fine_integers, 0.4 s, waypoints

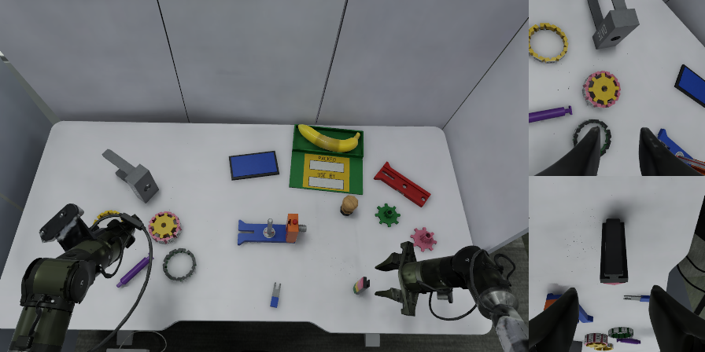R 202 -239 114, 6 50 -86, -99 13 0, 49. L 243 288 263, 58 -3 -82, 55 -73 41, 27. Camera 17 27 952, 46 0 -89, 3 -100 2
20155,-23887,11450,-17867,20308,4841,4881,24305,28767,26279,25872,10093,8092,2732

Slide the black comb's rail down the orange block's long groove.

20509,-21834,7824,-17864,20320,4814,4877,24229,28809,26304,25874,10120,8107,2834
